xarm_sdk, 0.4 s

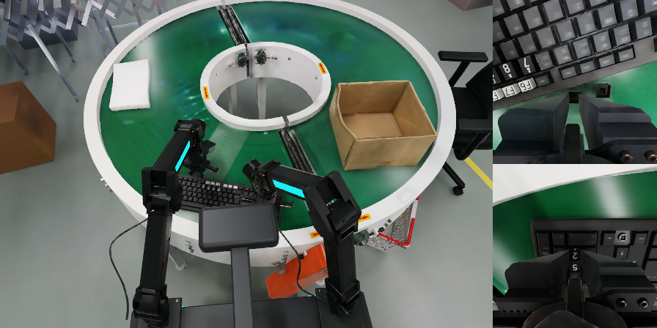R 303 -74 26, 3 0 -100, 26 97 1, 14. L 480 157 18, -1 1 -100, 54 84 0, 9. Camera -143 -8 961, 57 -1 -82, -6 -100 -3
right.set_servo_cartesian([303.1, -73.9, 26.1, 179.3, 1.8, 165.2])
right.set_gripper_position(146)
left.set_servo_cartesian([479.5, 157.1, 18.3, 179.8, -0.9, 147.3])
left.set_gripper_position(95)

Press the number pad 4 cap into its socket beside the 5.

right.set_gripper_position(111)
left.set_servo_cartesian([480.6, 156.9, 18.3, 179.8, -0.6, 147.3])
left.set_gripper_position(67)
